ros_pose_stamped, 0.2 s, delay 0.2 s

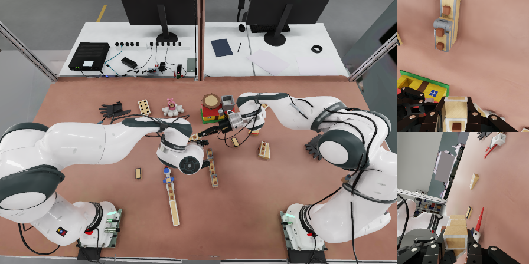R 408 -2 186, -27 93 -25, 34 -15 -93, 32. L 360 18 182, 57 -5 -82, -28 93 -25, 31. Camera 1 -1 1046, 44 1 -90, 1 -100 -1
right_pose: {position: {x: 0.4076, y: -0.0022, z: 0.1862}, orientation: {x: -0.758, y: -0.222, z: -0.004, w: 0.613}}
right_gripper: {position: 0.0317}
left_pose: {position: {x: 0.3599, y: 0.0181, z: 0.1817}, orientation: {x: -0.173, y: 0.938, z: -0.081, w: 0.290}}
left_gripper: {position: 0.0313}

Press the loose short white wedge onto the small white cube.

right_pose: {position: {x: 0.4064, y: -0.0013, z: 0.1872}, orientation: {x: -0.758, y: -0.223, z: -0.004, w: 0.613}}
right_gripper: {position: 0.0053}
left_pose: {position: {x: 0.3598, y: 0.0172, z: 0.1829}, orientation: {x: -0.171, y: 0.937, z: -0.084, w: 0.291}}
left_gripper: {position: 0.0000}
